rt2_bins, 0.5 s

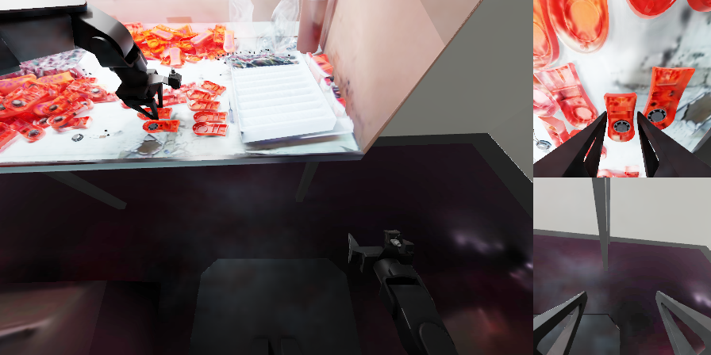R 326 -262 -167, 83 -7 -55, 1 -99 14, 99. L 630 335 15, -1 1 -100, -100 -4 1, 43. Base. Camera 220 23 353, 50 1 -87, 0 -100 -1

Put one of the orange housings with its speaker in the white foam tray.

0 128 128 128 128 128 128 3 130 126 127 127 126 130 205 128 128 128
